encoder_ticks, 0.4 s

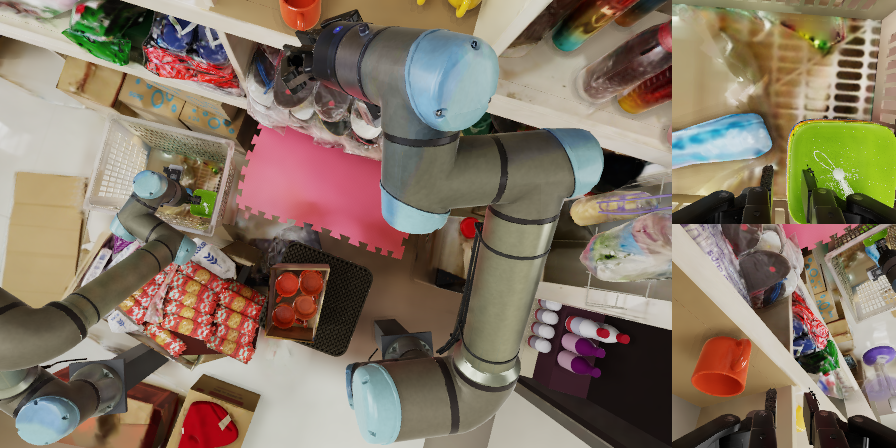R joints 91 -73 38 -92 -65 -30, 663 -216 679, 53 44 -72, -64 77 0, 23. L joints 52 -48 102 -143 -90 157, 567 210 -89, 0 0 -100, -25 -97 0, 24. Camera 373 -228 1202, 6 -5 -100, -8 -100 4
3085,1213,2481,1000,1310,1712,23,2642,1500,3205,417,1027,3840,24

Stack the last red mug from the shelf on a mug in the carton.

3062,1368,2319,1030,1348,1662,28,2642,1500,3205,417,1027,3840,24
